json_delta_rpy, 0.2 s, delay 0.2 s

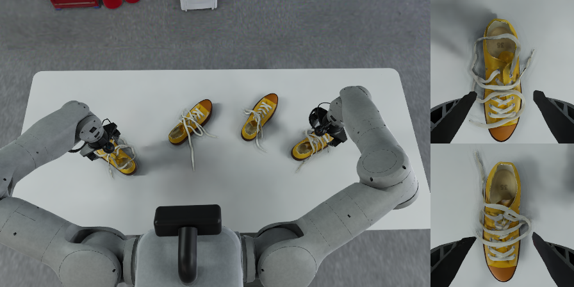R 422 -466 102, 0 0 -100, 83 56 0, 82. L 380 326 98, 0 0 -100, -74 67 0, 82. Camera 14 -42 1157, 34 -2 -94, -2 -100 2

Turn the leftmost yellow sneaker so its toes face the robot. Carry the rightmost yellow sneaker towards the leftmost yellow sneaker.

{"right": {"position": {"x": -1.5, "y": 0.3, "z": -7.8}}, "left": {"position": {"x": -0.8, "y": 0.5, "z": -7.1}}}
